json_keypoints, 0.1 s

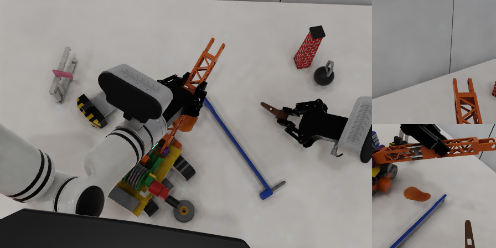R 390 -242 51, 50 63 -59, 86 -46 24, 17. L 433 -62 120, 72 -50 -48, -58 -82 0, 27. Camera 97 -34 756, 38 -2 -93, -4 -100 0
{"right": {"points": [329.3, -317.8, 122.5, 373.9, -233.9, 46.9, 405.6, -251.0, 55.8]}, "left": {"points": [347.3, -1.2, 178.1, 419.9, -80.8, 120.4, 446.9, -42.6, 120.5]}}

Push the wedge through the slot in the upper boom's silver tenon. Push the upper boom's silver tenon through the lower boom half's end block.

{"right": {"points": [329.3, -317.7, 122.4, 380.3, -237.3, 48.5, 399.4, -247.7, 53.8]}, "left": {"points": [346.3, -0.7, 177.2, 421.5, -76.1, 119.0, 442.4, -46.5, 119.0]}}
